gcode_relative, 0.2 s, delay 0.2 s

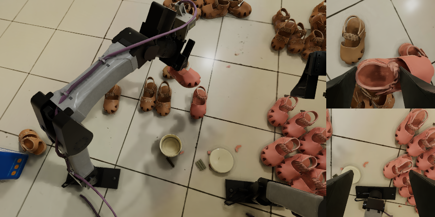R 274 -345 304, 47 3 -88, 2 -100 -2, 86. L 434 2 198, 51 -51 -69, -62 -78 12, 63. Camera 57 0 707, 34 8 -94, 9 -99 -5

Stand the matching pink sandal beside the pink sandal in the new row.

T1 G91 G1 X0.0 Y0.0 Z0.0 A0.0 B0.0 C0.0 S86.6
T2 G91 G1 X-10.4 Y-26.7 Z2.4 A-0.9 B-2.5 C-7.7 S55.9
